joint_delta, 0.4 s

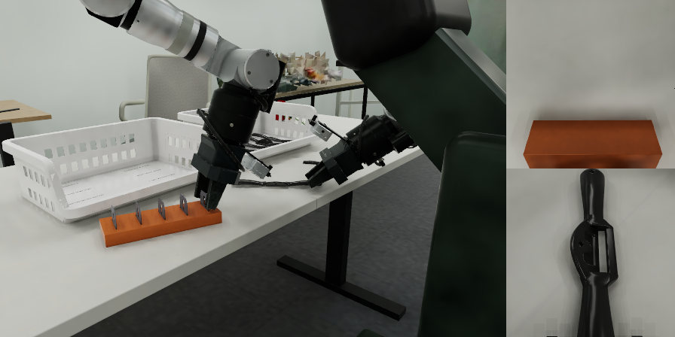R joints -22 -39 99 -89 77 53 25, 97 -65 17, 61 53 -59, 65 -76 0, 31. L joints -62 42 -107 -113 29 84 88, 143 209 44, 12 32 -94, -94 33 0, 46. Camera -387 640 307, 66 -69 -30, -73 -69 0

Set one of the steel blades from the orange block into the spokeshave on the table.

R500500500500500500500469 L524509525498487507524454
